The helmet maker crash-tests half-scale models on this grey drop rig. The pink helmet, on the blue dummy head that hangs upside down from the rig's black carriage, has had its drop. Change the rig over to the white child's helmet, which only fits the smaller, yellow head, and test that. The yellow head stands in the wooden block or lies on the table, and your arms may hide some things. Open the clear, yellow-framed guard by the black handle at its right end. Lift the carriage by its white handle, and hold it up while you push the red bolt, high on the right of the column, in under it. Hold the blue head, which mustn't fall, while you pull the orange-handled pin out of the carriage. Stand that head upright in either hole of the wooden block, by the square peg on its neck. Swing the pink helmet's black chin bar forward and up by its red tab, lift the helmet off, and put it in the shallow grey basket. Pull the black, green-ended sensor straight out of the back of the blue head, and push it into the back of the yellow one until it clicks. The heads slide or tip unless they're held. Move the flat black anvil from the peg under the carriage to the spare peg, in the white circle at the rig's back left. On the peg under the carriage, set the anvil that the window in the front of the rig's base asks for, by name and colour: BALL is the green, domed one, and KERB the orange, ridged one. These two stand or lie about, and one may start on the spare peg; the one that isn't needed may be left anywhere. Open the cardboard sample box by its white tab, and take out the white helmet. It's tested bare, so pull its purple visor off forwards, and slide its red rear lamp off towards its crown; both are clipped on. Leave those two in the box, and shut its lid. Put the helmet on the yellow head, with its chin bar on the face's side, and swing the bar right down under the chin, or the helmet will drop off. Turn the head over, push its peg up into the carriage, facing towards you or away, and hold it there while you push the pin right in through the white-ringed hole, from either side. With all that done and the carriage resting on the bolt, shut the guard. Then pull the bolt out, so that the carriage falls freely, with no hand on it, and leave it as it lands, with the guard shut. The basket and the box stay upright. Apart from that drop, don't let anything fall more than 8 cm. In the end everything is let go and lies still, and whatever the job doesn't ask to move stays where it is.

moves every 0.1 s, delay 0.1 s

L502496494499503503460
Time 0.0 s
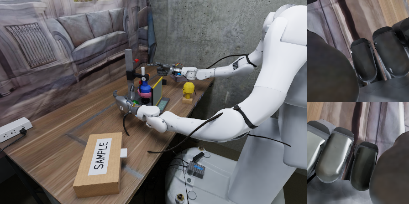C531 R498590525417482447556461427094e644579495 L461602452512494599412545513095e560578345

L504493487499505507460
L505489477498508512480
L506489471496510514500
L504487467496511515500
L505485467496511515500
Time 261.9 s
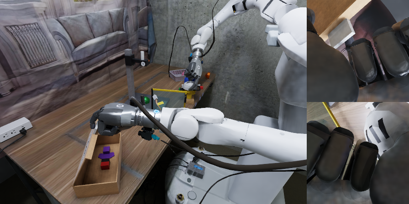C531 R555608482452587507515500599070e634495533 L460592351442581493419442491047e598558301

L528525504
L526525504
L524529504
L523531503
L520531502
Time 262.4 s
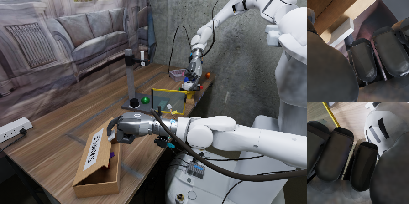C531 R555608482452587507515500599070e634495533 L471603353442581494420441491047e606559302

L516530500
L513527500
L509520500
L506517500
L504515500
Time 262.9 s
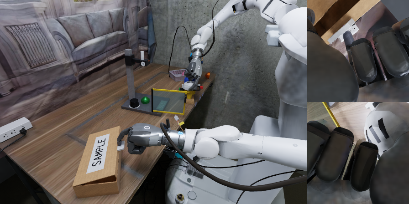C531 R555608482452587507515500599070e634495533 L476614353442581494419442491047e609561305

L505517499
L504511500
L503509500
L502508501
L502510500
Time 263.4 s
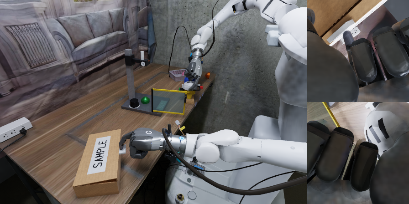C531 R555608482452587507515500599070e634495533 L477619353443582493419442491047e610563306

L502510500
L502510500
L502509501
L502506500
L501503500
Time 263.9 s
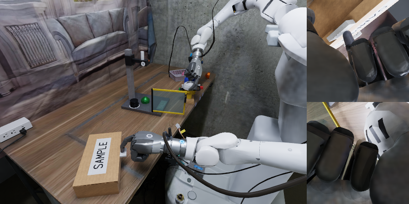C531 R555608482452587507515500599070e634495533 L478622353443582493419442491047e610563307

L501502500
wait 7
L500487500500500500495
L500474500500500500495
L507462509497503501494
L515459518494506501494
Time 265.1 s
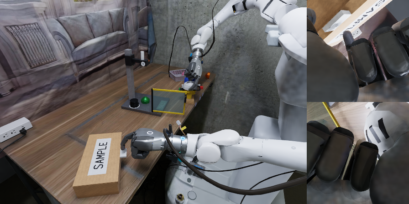C531 R555608482452587507515500599070e634495533 L479615354443582493418443492042e611560305

L521470526493509501494
L523482527493509501494
L525491527493509500494
L516496518496505500494
L516495518496505500494
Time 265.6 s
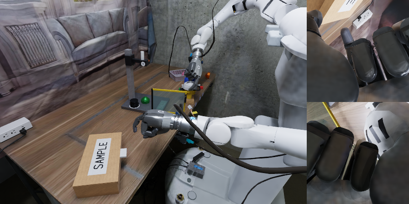C531 R555608482452587507515500599070e634495533 L489606366440580492420441510029e612552299

L520493523494507501494
L525490530493510501494
L516496518496506500494
L516495517496506500494
L520493522494507501494
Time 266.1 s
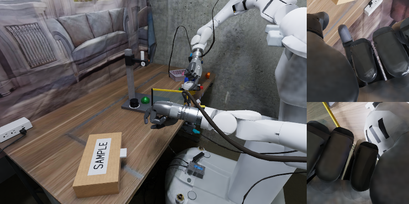C531 R555608482452587507515500599070e634495533 L497603376438578491423442525015e611549297

L525491530494509501495
L516496519497506500495
L516495518496506500495
L520493523494508501500
L525491531494510502500
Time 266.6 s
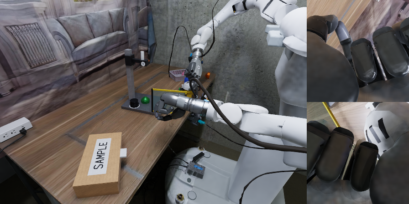C531 R555608482452587507515500599070e634495533 L506599387435575491429443541000e609546295

L517496518497506500500
L517496518497506500500
L520494523494508502500
L525492530494510502500
L517496519497506500500
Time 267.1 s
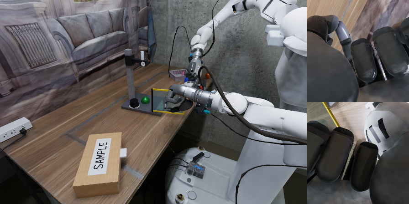C531 R555608482452587507515500599070e634495533 L516597398431572493437445555000e606544294

L516494519497507501500
L520493524494509503500
L525492530494510503500
L516495519497506501500
L515495519497506501500
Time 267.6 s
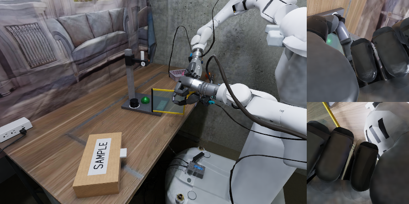C531 R555608482452587507515500599069e634495533 L525594408428569496447448567000e602544294

L520494524495509502500
L525492530495511503500
L516494519497507502500
L516495519497507502500
L520495524496509503500
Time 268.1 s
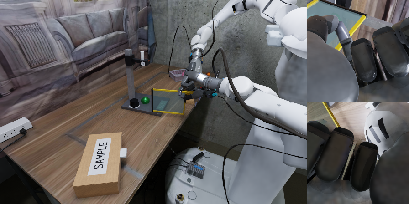C531 R555608482452587507515500599069e634495533 L533593418425566500458453578000e597546295

L526493530495511503500
L516495519497506502500
L516494519498507503500
L521496523496509503500
L526495528495511504500
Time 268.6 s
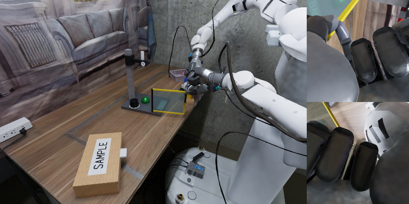C531 R555608482452587507515500599069e634495533 L543592429422562506473458587000e593552298

L516494519498507502500
L516496519499506502500
L520498523497509504500
L527498528496511504500
L516496518498506503500
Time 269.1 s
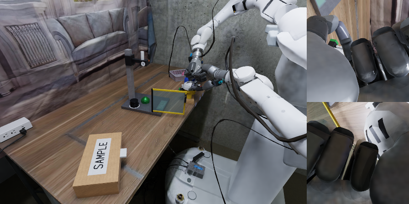C531 R555608482452587507515500599069e634495533 L554591440420558515490463592000e590560304

L517497518498507503500
L522500522497509504500
L526500527497511504500
L517499518499507502500
L516501517498507504500
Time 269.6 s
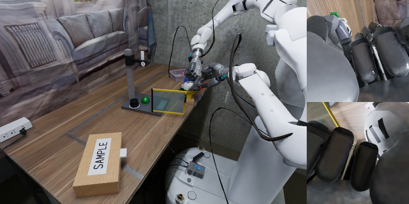C531 R555608482452587507515500599069e634495533 L563591449419554523505467594000e588569312

L522504521497509505500
L528506526497511505500
L517502517499507503500
L517503516498507503500
L518503518498508504500
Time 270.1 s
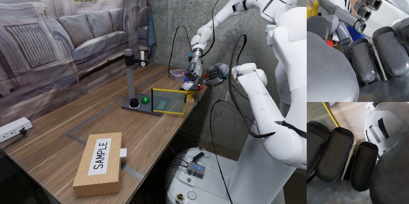C531 R555608482452587507515500599069e634495533 L572594458419549532520472594000e587575320

L521504519498508503500
L517503516498506503500
L511501511499504502500
L508501508499503502500
L507501507499503502500
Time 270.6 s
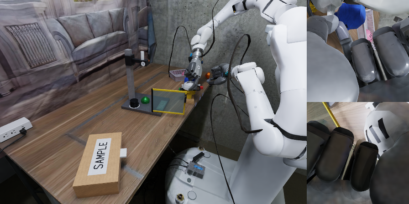C531 R555608482452587507515500599069e634495533 L580595465420546539531476592000e586580328

L508501507499503501500
L506501506500503501500
L505501506500503501500
L505501505
L505501505499502501500
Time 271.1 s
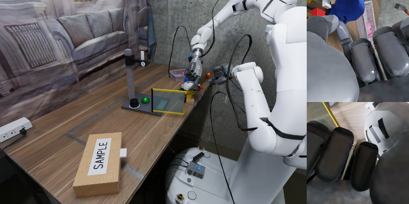C531 R555608482452587507515500599069e634495533 L583596468421545542536478591000e585581331

L504501504
L501500502
hold
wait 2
L495503507504501501500
L490506514508503501500
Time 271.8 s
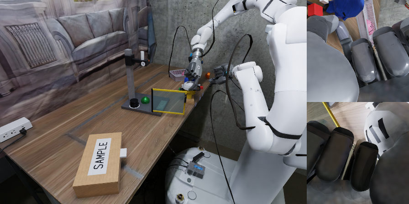C531 R555608482452587507515500599069e634495533 L584596470422543544538476590000e584582332

L484514519511504500500
L480517522512504500500
L481524513507501501500
L488528504
L497531500
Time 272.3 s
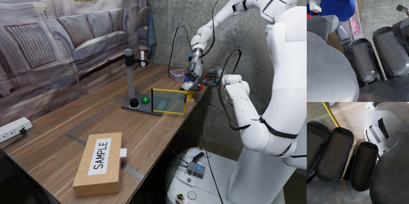C531 R555608482452587507515500599069e634495533 L577604478424536554542463583000e580580331

L504534499
L503535498
L501536498
L500524498
L497520499
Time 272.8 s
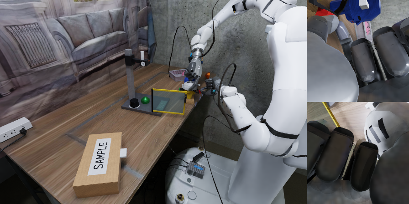C531 R555608482452587507515500599069e634495533 L577619478424536554542464583000e581581331

L493517501
L491519500
L490514500
L489510500
L489507501
